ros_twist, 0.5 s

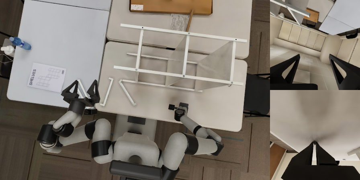R 236 -358 15, -2 -38 -92, 100 -6 0, 8. L 278 250 673, 93 -2 -37, -12 94 -33, 89. Camera 227 38 1309, 8 2 -100, 15 -99 0

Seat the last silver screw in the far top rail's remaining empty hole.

right_twist: {linear: {x: -0.003, y: 0.009, z: 0.041}, angular: {x: 0.01, y: 0.00, z: 0.02}}
right_gripper: {position: 0.002}
left_twist: {linear: {x: 0.000, y: 0.000, z: 0.000}, angular: {x: 0.00, y: 0.00, z: 0.00}}
left_gripper: {position: 0.089}
